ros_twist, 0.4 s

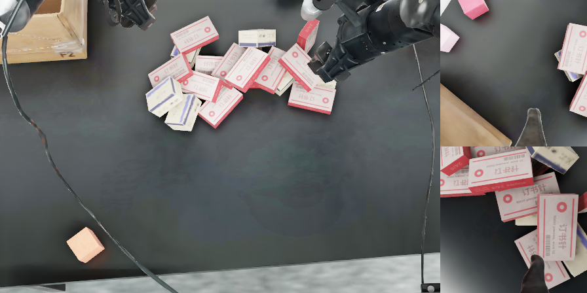R 365 -140 123, 23 36 -90, 70 -71 -10, 56. L 424 126 204, 33 -19 -92, -77 -61 -15, 57. Camera -3 -1 853, 31 3 -95, -3 -100 -4

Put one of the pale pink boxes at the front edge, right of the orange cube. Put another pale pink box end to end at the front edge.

right_twist: {linear: {x: 0.001, y: -0.005, z: 0.003}, angular: {x: -0.01, y: 0.00, z: 0.00}}
right_gripper: {position: 0.055}
left_twist: {linear: {x: 0.039, y: -0.098, z: -0.151}, angular: {x: 0.11, y: 0.23, z: -0.34}}
left_gripper: {position: 0.055}
